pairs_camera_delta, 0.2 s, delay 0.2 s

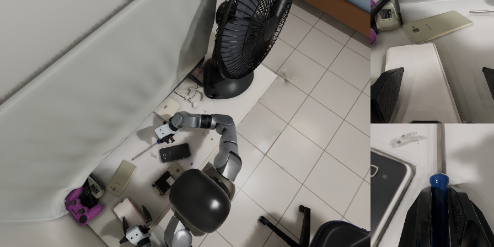R -117 81 886, -60 59 54, -58 -78 22, 17. L -211 369 762, -47 -66 59, 86 -49 13, 82. Camera 884, 0 -28 -96

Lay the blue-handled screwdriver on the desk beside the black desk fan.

R: rotation rx=+0.0 ry=+0.1 rz=+0.0 grip=-17 | L: position x=+7 y=-47 z=+2 rotation rx=+2.4 ry=+2.3 rz=+13.0 grip=+1
